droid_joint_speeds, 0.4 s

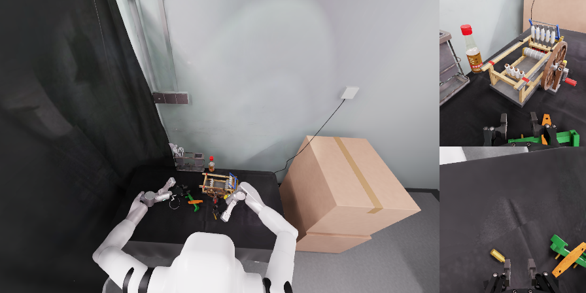R joints 65 26 -78 -68 -3 -39 63, 418 0 71, -21 59 -78, 34 79 50, 25. L joints -37 56 48 -76 -48 4 -41, 537 216 130, 54 -75 -38, -81 -59 0, 35. Camera -54 -29 1213, 69 3 -73, 7 -100 3

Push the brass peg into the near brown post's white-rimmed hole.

[0.44, -0.55, -0.47, 0.26, -0.11, -0.49, 0.49, 0.62, 0.00, 0.00, 0.00, 0.00, 0.00, 0.00, 0.00, 0.49]
